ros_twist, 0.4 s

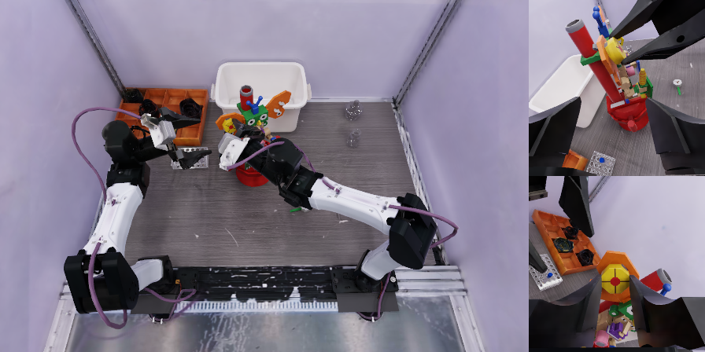R 319 87 357, 66 74 12, 47 -53 70, 35. L 313 168 331, 36 -93 3, -88 -36 -31, 85. Camera -171 7 968, 49 -1 -87, -1 -100 0

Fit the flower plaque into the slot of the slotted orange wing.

right_twist: {linear: {x: 0.003, y: 0.002, z: -0.008}, angular: {x: 0.14, y: -0.27, z: 0.00}}
right_gripper: {position: 0.020}
left_twist: {linear: {x: 0.000, y: 0.000, z: 0.000}, angular: {x: 0.00, y: 0.00, z: 0.00}}
left_gripper: {position: 0.086}
